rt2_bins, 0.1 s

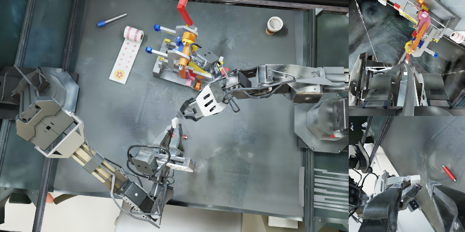R -58 7 249, -21 69 -69, 54 -51 -67, 34. L -91 23 203, 98 -16 -9, 9 86 -49, 10. Camera -196 22 919, 19 1 -98, 9 -100 1

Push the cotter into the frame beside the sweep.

0 128 128 128 128 128 128 102 130 128 128 123 131 129 255
